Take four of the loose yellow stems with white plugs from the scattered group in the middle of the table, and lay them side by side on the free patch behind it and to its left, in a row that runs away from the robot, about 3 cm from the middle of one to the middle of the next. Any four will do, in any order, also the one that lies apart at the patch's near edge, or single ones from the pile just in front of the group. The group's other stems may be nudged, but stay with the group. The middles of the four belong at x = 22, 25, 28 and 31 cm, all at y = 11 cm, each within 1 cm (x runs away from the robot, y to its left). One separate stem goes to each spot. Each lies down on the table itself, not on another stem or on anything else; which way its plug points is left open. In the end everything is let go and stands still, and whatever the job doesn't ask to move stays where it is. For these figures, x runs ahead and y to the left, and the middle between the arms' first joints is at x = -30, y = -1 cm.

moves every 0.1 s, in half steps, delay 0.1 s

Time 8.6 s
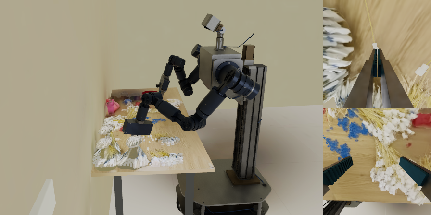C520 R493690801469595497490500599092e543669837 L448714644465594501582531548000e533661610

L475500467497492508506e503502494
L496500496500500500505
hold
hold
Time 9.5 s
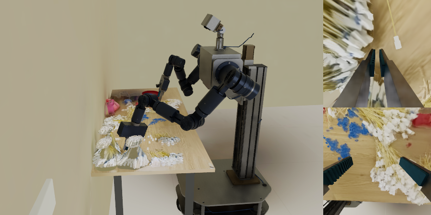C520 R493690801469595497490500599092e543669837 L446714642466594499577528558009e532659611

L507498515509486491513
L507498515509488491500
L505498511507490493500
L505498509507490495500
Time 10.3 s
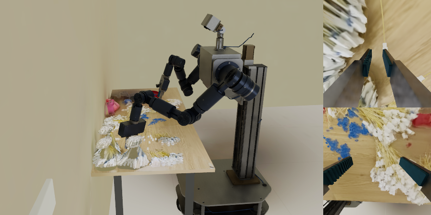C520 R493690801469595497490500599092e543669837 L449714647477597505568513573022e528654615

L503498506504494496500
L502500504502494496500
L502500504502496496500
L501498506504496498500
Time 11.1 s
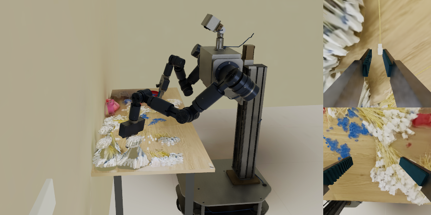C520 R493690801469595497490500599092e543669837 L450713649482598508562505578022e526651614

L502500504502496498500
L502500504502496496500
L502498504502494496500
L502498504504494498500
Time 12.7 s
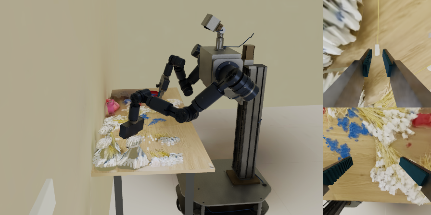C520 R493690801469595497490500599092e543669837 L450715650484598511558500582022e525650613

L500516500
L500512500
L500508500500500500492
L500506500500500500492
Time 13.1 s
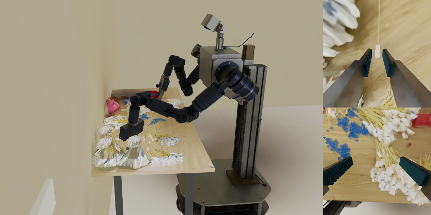C520 R493690801469595497490500599092e543669837 L450718650484598511557500582016e525651613

L500504500500500500495e495494491
Le493494489
hold
hold
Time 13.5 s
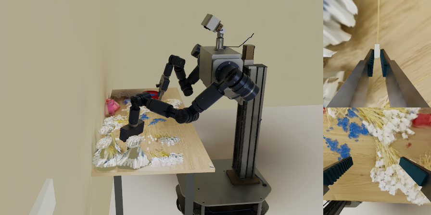C520 R493690801469595497490500599092e543669837 L451719650484598511558500582012e525650612

L500502500500500500494
L502502500500500498494
hold
hold
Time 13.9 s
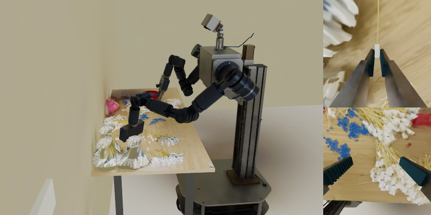C520 R493690801469595497490500599092e543669837 L451719650484598511558500582010e525650612

hold
L500488500
L500476500
L500472500
L500472500
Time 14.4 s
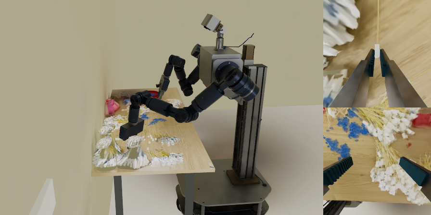C520 R493690801469595497490500599092e543669837 L451716650485598511558500582010e524649612

L500472498
L500474500
L500486500
hold
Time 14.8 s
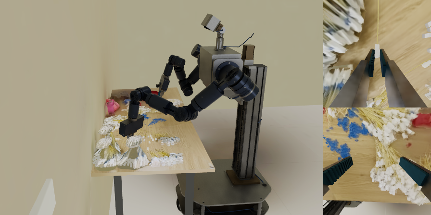C520 R493690801469595497490500599092e543669837 L451710650485598511558500582010e524648611

hold
hold
L495500493493510505490
L490502483489518513490
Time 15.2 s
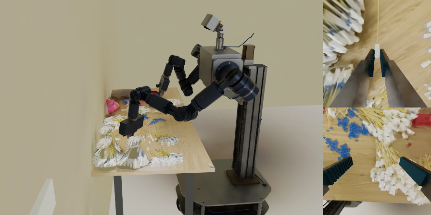C520 R493690801469595497490500599092e543669837 L450709650484598511559501581010e524648611

L490504479489518513490
L492508479487518513490
L490508481487520513490
L492510481487520513490
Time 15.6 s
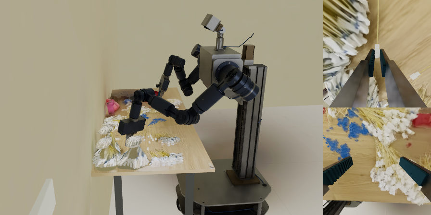C520 R493690801469595497490500599092e543669837 L448710646475597504569515571010e525652608

L490512479487518513490
L490514479489518513490
L492514481489518513490
L494516481489518511490
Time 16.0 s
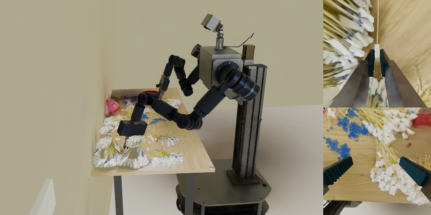C520 R493690801469595497490500599092e543669837 L446713641464593499577530556010e528656603

L493510487493512507490
L499512494
L500516498
L500512500
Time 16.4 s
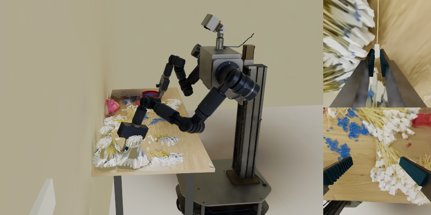C520 R493690801469595497490500599092e543669837 L445715640461592498579534551010e530658600

L500508500
L500504500498500500514
L500502500500500500508
hold
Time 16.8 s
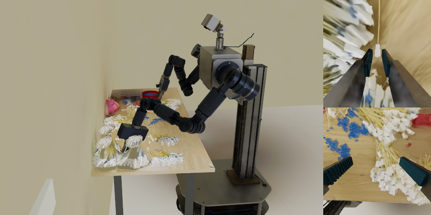C520 R493690801469595497490500599092e543669837 L445717639461592498579535550020e530658600

hold
hold
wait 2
L504488502
L508478505
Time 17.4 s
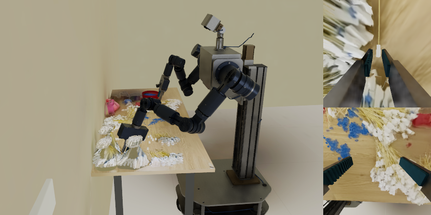C520 R493690801469595497490500599092e543669837 L445716640461592498579534550018e530658600

L508476505
L508474505
L508474505
L504486502
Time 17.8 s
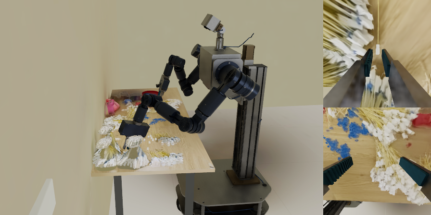C520 R493690801469595497490500599092e543669837 L447711640461592498579534551018e530658600

hold
hold
hold
L518506518501506494500e499498508
L565516559502524478500e500500524
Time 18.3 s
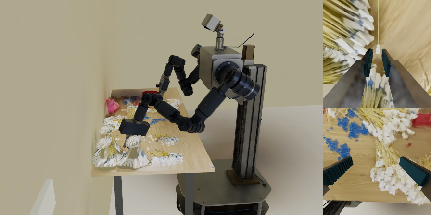C520 R493690801469595497490500599092e543669837 L449711642463593499581533549018e529658602

L615520600506546462500e500500540
L641512616510558457500e501500546
L632498604512554463500e504500543
L588492563508536477500e503500528
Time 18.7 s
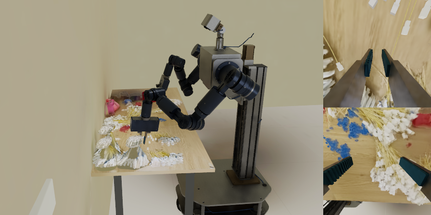C520 R493690801469595497490500599092e543669837 L472713662490599512598508519018e529657608

L536496524503514490500e501500510
L506500505
hold
hold
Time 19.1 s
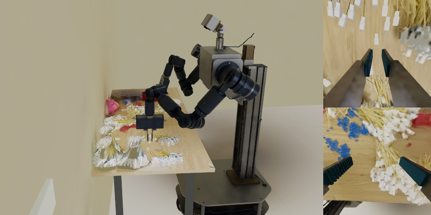C520 R493690801469595497490500599092e543669837 L480712668499599515600500508018e530657611

hold
L502506500500500500487
L502510498500500500487
L502510498
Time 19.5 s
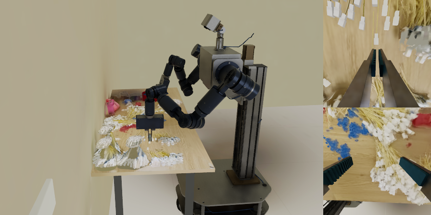C520 R493690801469595497490500599092e543669837 L480713668499599515600500508004e530657611

L502510498
L502510498
L500506500
L500504500
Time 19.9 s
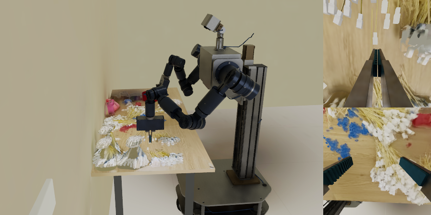C520 R493690801469595497490500599092e543669837 L481715667499599515600500508002e531658611

L500506500
L500508500
L500506500
L500504500
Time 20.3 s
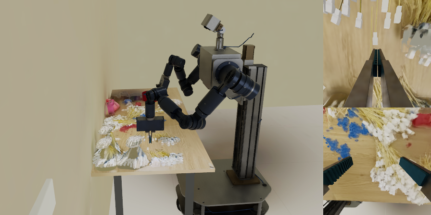C520 R493690801469595497490500599092e543669837 L481716668499599515600500508002e531659611

L500506498
L500506500
L500504500
L498504500
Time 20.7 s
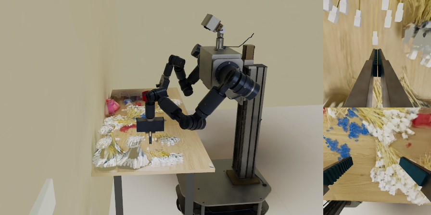C520 R493690801469595497490500599092e543669837 L481717667499599515600500508002e531659611

L500504500
L500504500
L500506500
Le508506505
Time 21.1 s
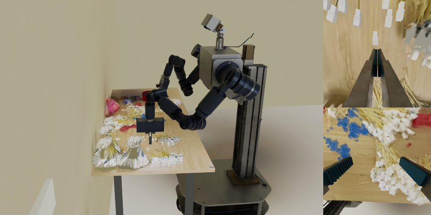C520 R493690801469595497490500599092e543669837 L481718668499599515600500508002e531659611

L500502500500500500505
L500502500502500500505
L500502500500500500508
L498500500500500500507
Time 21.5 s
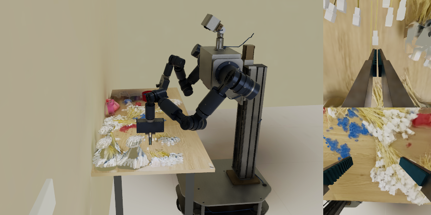C520 R493690801469595497490500599092e543669837 L481719667499599516600500508009e532660611

L498500498500500500509
L498500500500500500507
hold
hold
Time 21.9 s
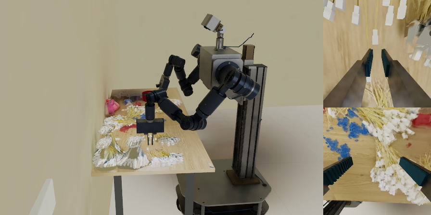C520 R493690801469595497490500599092e543669837 L481719667499599515600500508017e532660611

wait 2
L498498502
L496498504
L495498506
L497500510
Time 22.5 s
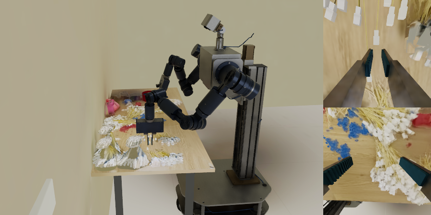C520 R493690801469595497490500599092e543669837 L480718668499599515600500508017e532659612

L499500512
L499498512
L499500512
L499500514
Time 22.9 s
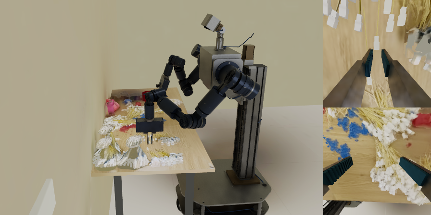C520 R493690801469595497490500599092e543669837 L480718670499599516600500508017e531659614

L499500510
L499500506
L500500504500500500494
L498500502500500500494
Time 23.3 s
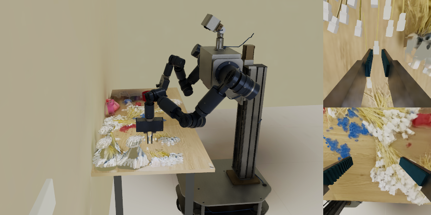C520 R493690801469595497490500599092e543669837 L480719672499599516600500508013e531658615

hold
hold
L500500500500500500494
L500500500500500500494
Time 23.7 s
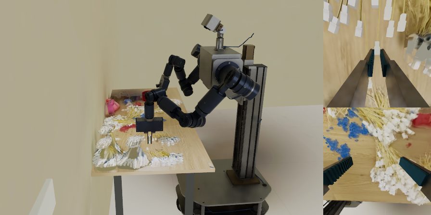C520 R493690801469595497490500599092e543669837 L480719672499599516600500508011e531658615

hold
hold
hold
L500488500
L500476500
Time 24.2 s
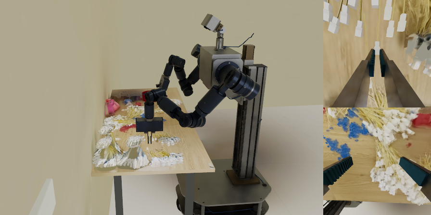C520 R493690801469595497490500599092e543669837 L479718672499599516600500508009e530657615

L500472500
L500472500
L500472500
L500474500
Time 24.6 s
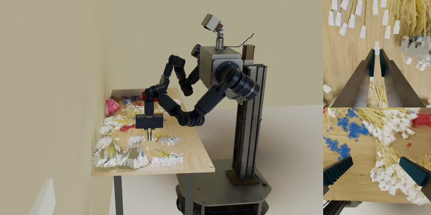C520 R493690801469595497490500599092e543669837 L479712672499599516600500508009e529656616

L500486500
hold
Le495496491
Le495496491
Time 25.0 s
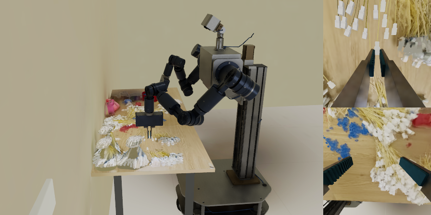C520 R493690801469595497490500599092e543669837 L480710672499599516600500508009e529655616

hold
hold
hold
hold
hold
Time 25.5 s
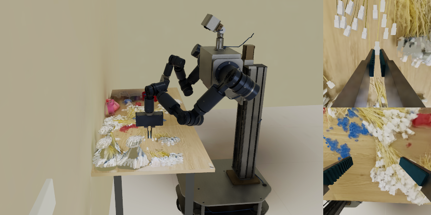C520 R493690801469595497490500599092e543669837 L480710672499599516600500508009e528655615

hold
L463508466497482506500e499504486
L387528382494442518500e502512456
L344534310491418527500e506516434
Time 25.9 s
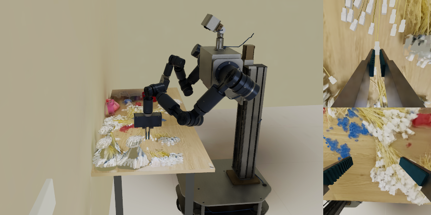C520 R493690801469595497490500599092e543669837 L472711665493599514598504521009e528655613

L382522332490438523500e507512446
L455508425495476510500e502504478
L493502487
hold
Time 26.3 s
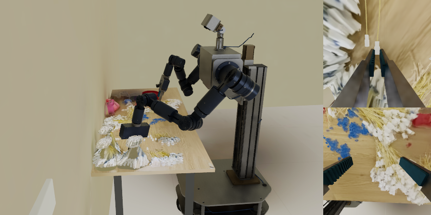C520 R493690801469595497490500599092e543669837 L453715639477597504583517553009e529657604

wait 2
L502506500
L500514500
L500510500
L500504500
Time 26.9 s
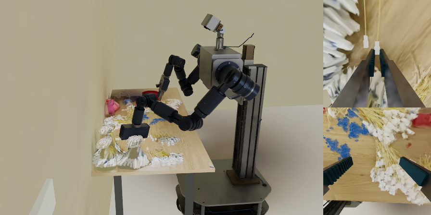C520 R493690801469595497490500599092e543669837 L453717639477597504583517553009e529657604

L500506500
L500504500500500500509
L500502500500500500509
hold
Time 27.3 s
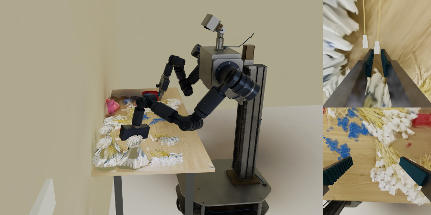C520 R493690801469595497490500599092e543669837 L453717639477597504583517553018e530658604

hold
hold
hold
L502488502
L504476502
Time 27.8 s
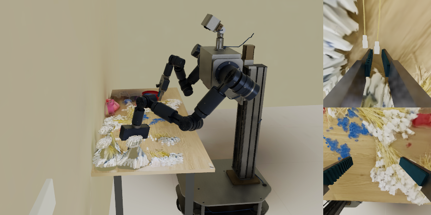C520 R493690801469595497490500599092e543669837 L453717639477597504583517553018e529658604

L504472502
L504472502
L504476502
L502490500
